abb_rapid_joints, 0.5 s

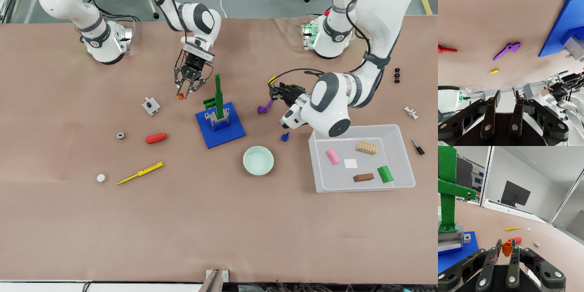R joints 74 29 7 -126 -75 93 136, 315 -132 126, 90 -36 -24, -26 -89 37, 26. L joints -11 21 -11 -123 -35 98 -11, 295 241 142, -76 -37 -53, 29 -93 22, 38. Camera 871 50 1022, -35 -4 -94, 0 100 -4
T_ROB_R: MoveAbsJ [73.6,29.4,7.1,-125.8,-75.1,93.5,135.5], vmax, fine, tool0;
T_ROB_R: g_MoveTo 26.1;
T_ROB_L: MoveAbsJ [-11.5,21.1,-10.6,-123.2,-35.2,97.8,-11.4], vmax, fine, tool0;
T_ROB_L: g_MoveTo 37.5;

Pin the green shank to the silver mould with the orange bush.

T_ROB_R: MoveAbsJ [78.5,42.4,3.3,-109.4,-85.3,87.2,148.3], vmax, fine, tool0;
T_ROB_R: g_MoveTo 0.3;
T_ROB_L: MoveAbsJ [-10.8,21.7,-11.1,-123.7,-51.2,103.1,-17.8], vmax, fine, tool0;
T_ROB_L: g_MoveTo 37.8;
